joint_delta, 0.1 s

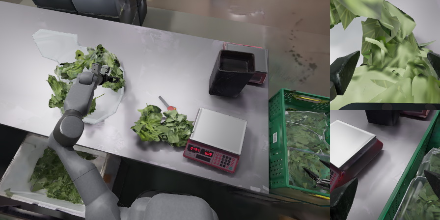R joints -153 36 139 90 55 -31 -77, 300 -577 288, 70 39 -59, 48 -88 -2, 88. L joints -48 -52 118 -44 -118 24 21, 782 470 91, 66 -10 -74, -16 -99 0, 88. Camera 103 37 1076, 43 5 -90, 12 -99 0

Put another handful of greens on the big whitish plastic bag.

L457509520503562498604501
